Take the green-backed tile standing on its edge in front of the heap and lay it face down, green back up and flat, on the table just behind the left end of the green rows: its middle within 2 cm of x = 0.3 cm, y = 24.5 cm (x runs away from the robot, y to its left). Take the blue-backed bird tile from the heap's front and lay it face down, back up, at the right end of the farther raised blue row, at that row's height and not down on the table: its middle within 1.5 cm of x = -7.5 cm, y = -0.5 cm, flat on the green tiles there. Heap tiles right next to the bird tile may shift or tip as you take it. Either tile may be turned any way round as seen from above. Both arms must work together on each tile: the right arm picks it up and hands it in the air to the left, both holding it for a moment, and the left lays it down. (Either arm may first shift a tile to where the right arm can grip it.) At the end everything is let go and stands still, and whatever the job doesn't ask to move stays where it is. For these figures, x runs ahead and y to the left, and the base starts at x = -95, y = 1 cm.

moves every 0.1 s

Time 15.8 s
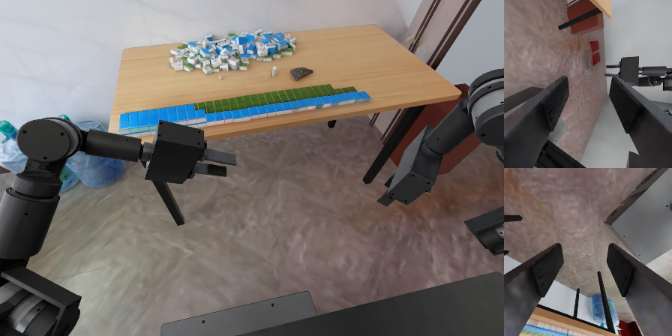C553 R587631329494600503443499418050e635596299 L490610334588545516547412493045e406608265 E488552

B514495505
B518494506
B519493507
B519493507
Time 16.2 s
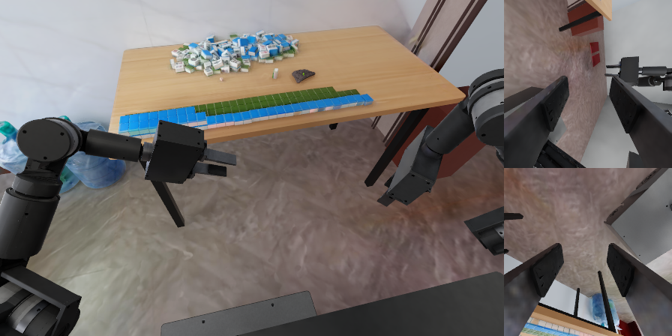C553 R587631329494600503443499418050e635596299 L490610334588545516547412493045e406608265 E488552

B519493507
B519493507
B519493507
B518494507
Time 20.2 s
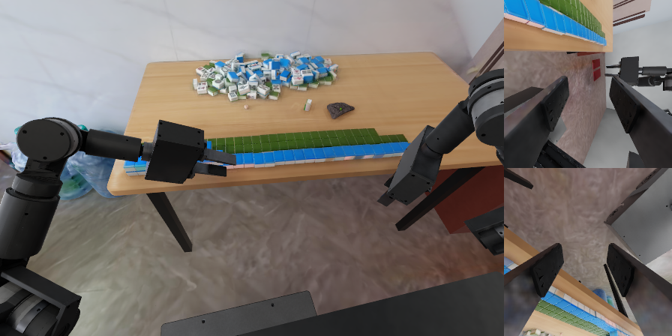C553 R587631329494600503443499418050e635596299 L490610334588545516547412493045e406608265 E488552

B519493507
B519493507
B518493507
B518493507
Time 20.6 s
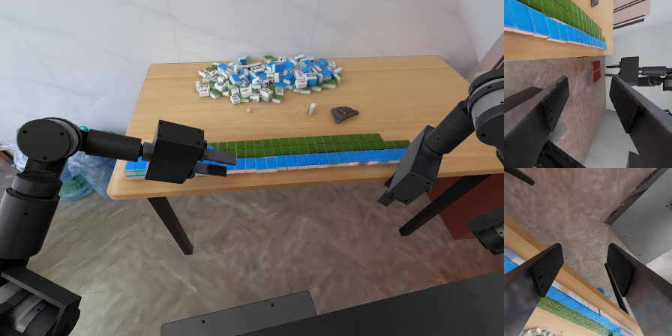C553 R587631329494600503443499418050e635596299 L490610334588545517547412493045e406608265 E488552

B518493507
B519493507
B519493507
B519493507
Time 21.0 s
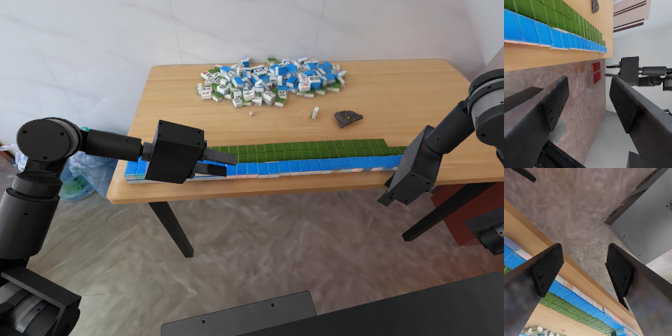C553 R587631329494600503443499418050e635596299 L490610334588545517547412493045e406608265 E488552

B519493507
B518494507
B518494507
B518493507
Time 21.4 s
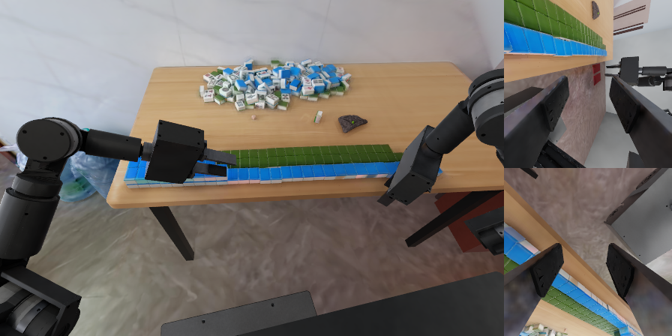C553 R587631329494600503443499418050e635596299 L490610334588545517547412493045e406608265 E488552

B518493507
B519493507
B519493507
B519493507
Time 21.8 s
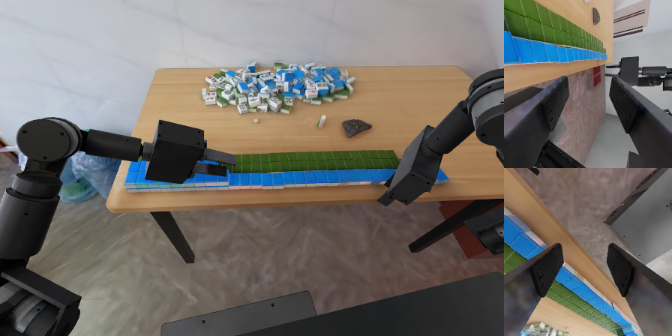C553 R587631329494600503443499418050e635596299 L490610334588545517547412493045e406608265 E488552

B519493507
B519493507
B518493507
B518493507
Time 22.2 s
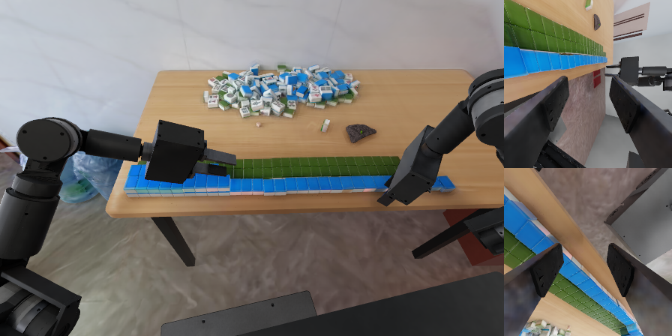C553 R587631329494600503443499418050e635596299 L490610334588545517547412493045e406608265 E488552

B518493507
B518493507
B519493507
B519493507
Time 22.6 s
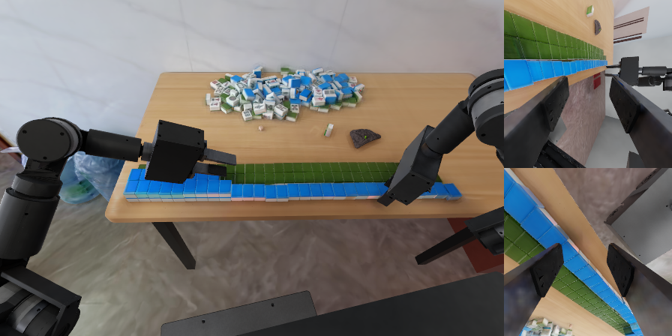C553 R587631329494600503443499418050e635596299 L490610334588545517547412493045e406608265 E488552

B519493507
B519493507
B518493507
B518493507
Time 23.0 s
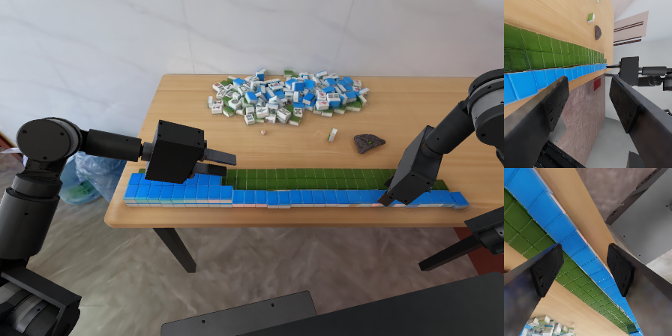C553 R587631329494600503443499418050e635596299 L490610334588545517547412493045e406608265 E488552

B518493507
B518493507
B519493507
B519493507
